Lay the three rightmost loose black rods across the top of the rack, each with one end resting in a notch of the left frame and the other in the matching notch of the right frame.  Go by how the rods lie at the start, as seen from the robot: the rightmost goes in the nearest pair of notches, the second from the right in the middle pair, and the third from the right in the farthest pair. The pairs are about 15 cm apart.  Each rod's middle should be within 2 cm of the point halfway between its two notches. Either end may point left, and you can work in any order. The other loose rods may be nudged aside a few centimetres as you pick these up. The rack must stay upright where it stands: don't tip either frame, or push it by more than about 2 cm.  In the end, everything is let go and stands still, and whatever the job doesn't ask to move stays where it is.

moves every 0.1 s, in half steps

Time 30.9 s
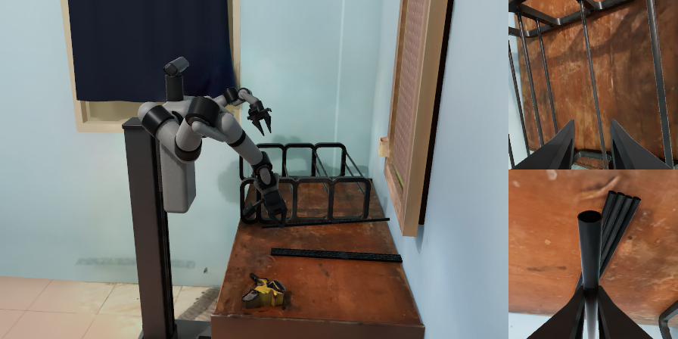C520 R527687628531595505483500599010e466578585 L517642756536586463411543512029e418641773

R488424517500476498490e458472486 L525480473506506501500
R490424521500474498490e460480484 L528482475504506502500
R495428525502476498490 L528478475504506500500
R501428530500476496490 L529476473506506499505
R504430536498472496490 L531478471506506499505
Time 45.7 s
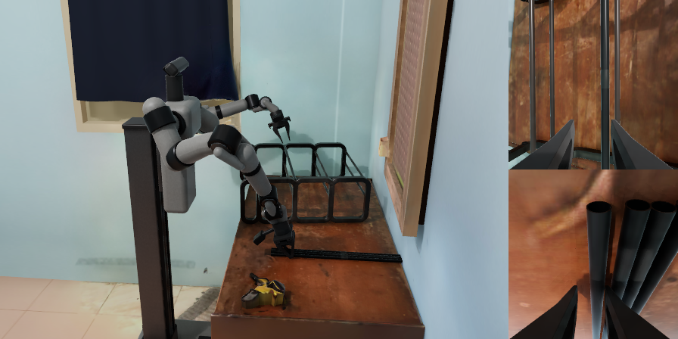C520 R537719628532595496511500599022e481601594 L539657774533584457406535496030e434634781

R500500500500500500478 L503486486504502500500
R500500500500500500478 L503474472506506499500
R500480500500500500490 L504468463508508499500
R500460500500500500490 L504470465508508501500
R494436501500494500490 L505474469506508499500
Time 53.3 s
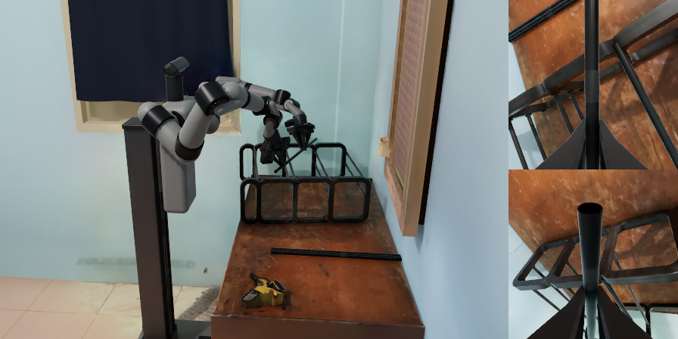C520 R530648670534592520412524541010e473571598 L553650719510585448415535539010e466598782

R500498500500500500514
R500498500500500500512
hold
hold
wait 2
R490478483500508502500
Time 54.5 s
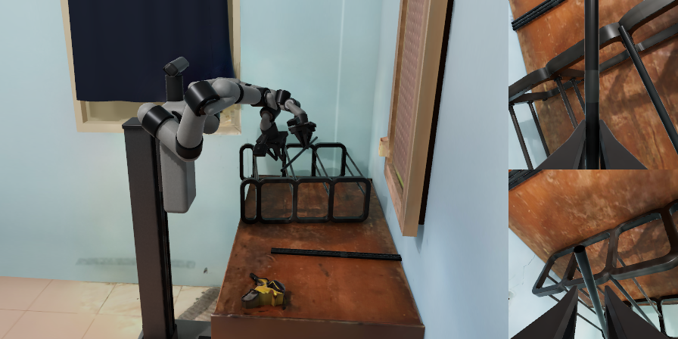C520 R526639661531593517418517554022e465570592 L556650726515584448413536534010e464600782

R495488456505522506500e479520472 L526520562498484496491
R498488462507522505500 L528516561497484494491
R498490462507522507500 L528516561499484494491
R501496470505518506500 L526518562500484496491
R504492481502512502500 L528518561498484496491
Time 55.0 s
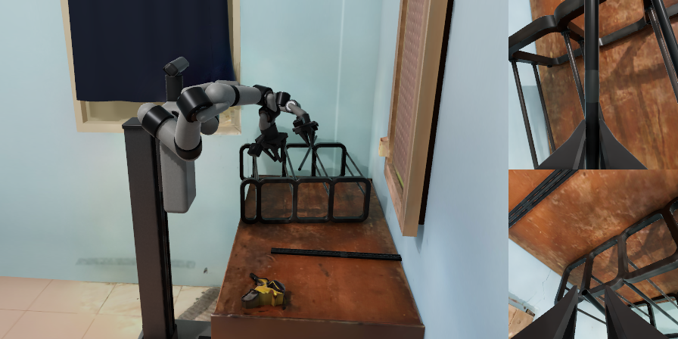C520 R525638653529594517426511567022e461573587 L564654742526582449411541520010e463602783

R503494486502508502500 L528518559500484496491
R503496488502506500500e495512490 L526520558500484496491
R501498490e497514492 L528518557499486494491
R499500494502504502500 L528520557500486496491e517484494
R500502496 L525528552500486496491e523480492
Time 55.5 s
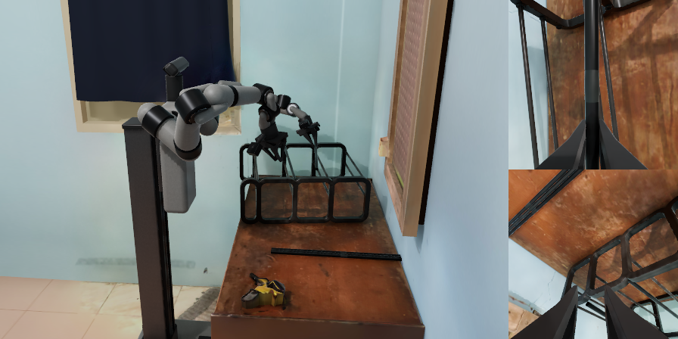C520 R525636651529594516428510569022e460574586 L571660759536581453410544507010e466602782

L529524551499488494491
L533518547499488494491
L522536536500490498491
L509552525
L504548522500496500491e532498481
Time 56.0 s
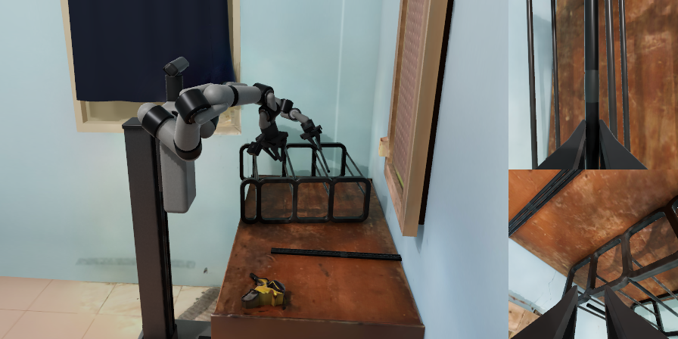C520 R525636651529594516429510569022e460574586 L577667770543579456412547499010e473602779

L508536515e530490483
L511516509500498498491
L516500502
L506512501
Re502512498 L500520502e519494486
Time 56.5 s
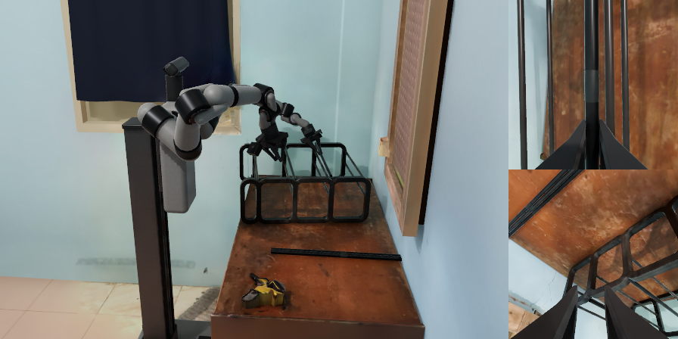C520 R525637651529594516429510570022e460574586 L578673773544579457412548498010e477602776

Re502512496 L502518502500498500491e521490486
R498498504 L508508499
L508504497
R500496502 L502508504
L500514500e515498488
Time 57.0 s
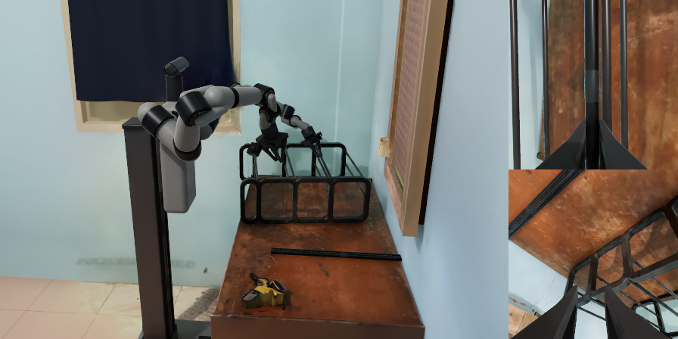C520 R525637651529594516429509570022e460575586 L579675774545579458412548497010e480602774

L502508498e515494488
L502502496
L502502496
L500502496
L500502496
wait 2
L500502500500498500521
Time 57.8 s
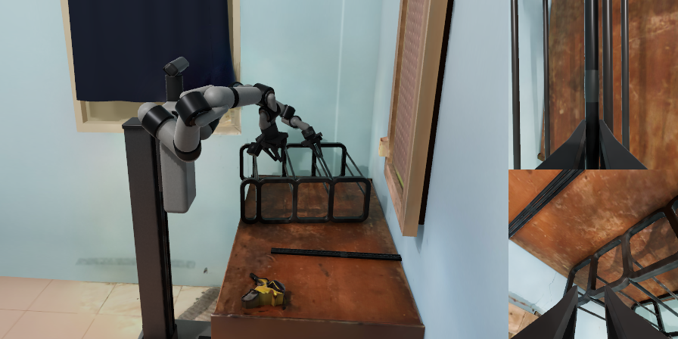C520 R525637651529594516429509570022e460575586 L579675774545579458413549497012e482601772

L500500500500498500521
L500502498500500500517
hold
hold
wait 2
L493474507
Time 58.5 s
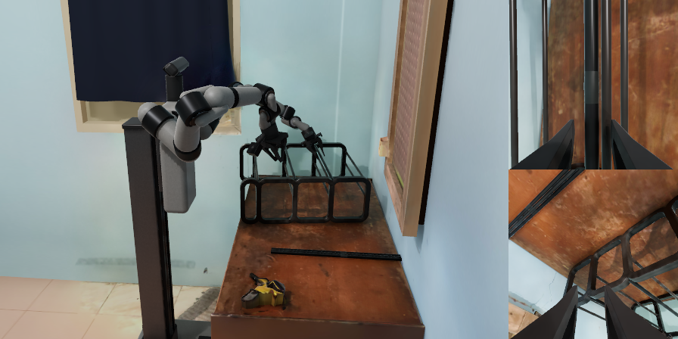C520 R525637651529594516429509570022e460576586 L579675773545579458412548497030e481600773

L485450514
L490428517
L491426513
L492428501
L496430498
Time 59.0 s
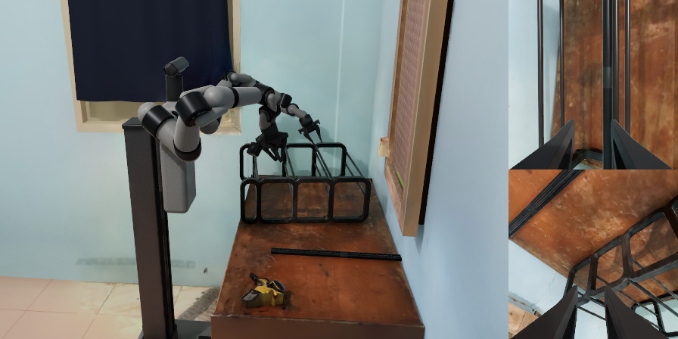C520 R525637651529594516429509570022e460576586 L576660776545578458413549496030e476589775

L499430492
L499430490
L499458492
L500484498
L496506500
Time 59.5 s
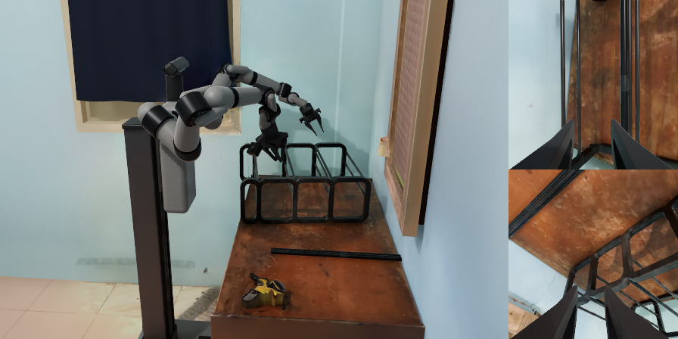C520 R525637651529594516429509570022e460576586 L576648774547578458414550497030e473582775

L494508501
L494508501
L496508500
L498504502
L498504502
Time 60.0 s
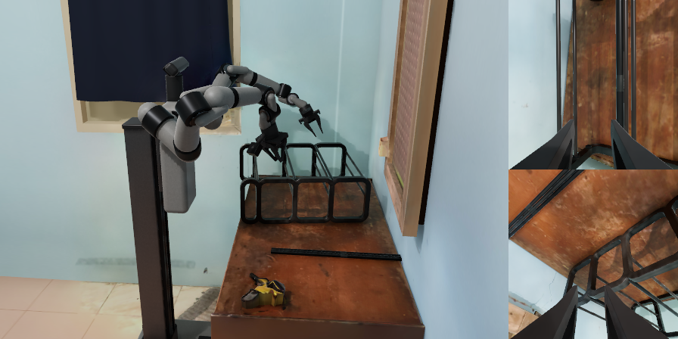C520 R525637651529594516429509570022e460576586 L576649774545578458413549497030e473582775

hold
hold
hold
hold
hold
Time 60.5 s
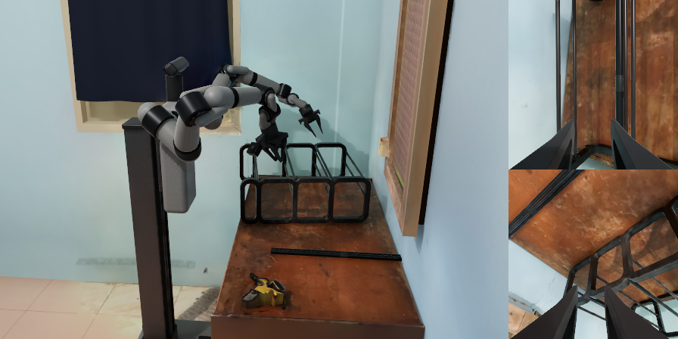C520 R525637651529594516429509570022e460576586 L576649774545578458413549497030e473582775

hold
hold
hold
hold
hold
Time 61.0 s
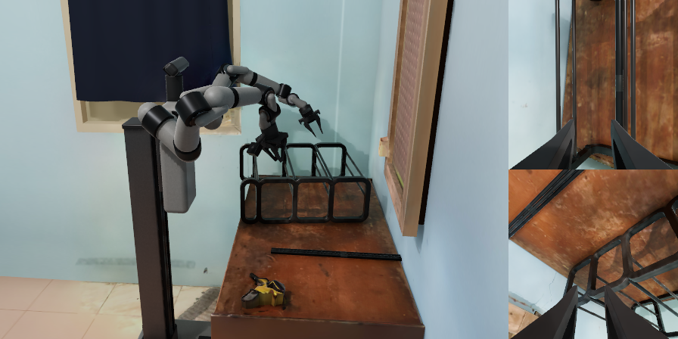C520 R525637651529594516429509570022e460576586 L575649774545579458413549497030e473582775

hold
hold
hold
hold
hold
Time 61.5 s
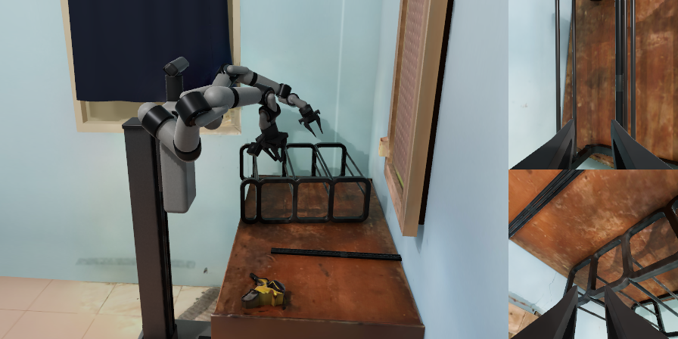C520 R525637651529594516429509570022e460576586 L575649774545579458413549497030e473582775

done
